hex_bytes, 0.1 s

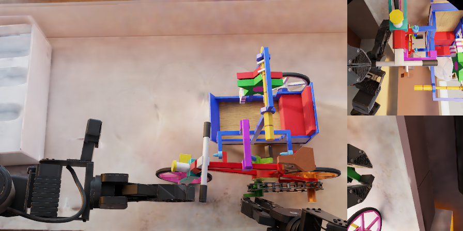R 117 859 85, -41 82 39, -89 -45 0, 31. L -15 684 86, 97 25 0, 25 -97 0, 3. Camera 909, -6 94 33, 100 6 0

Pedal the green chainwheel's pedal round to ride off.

7FF7F8801800800800C26800800800800800800FA1
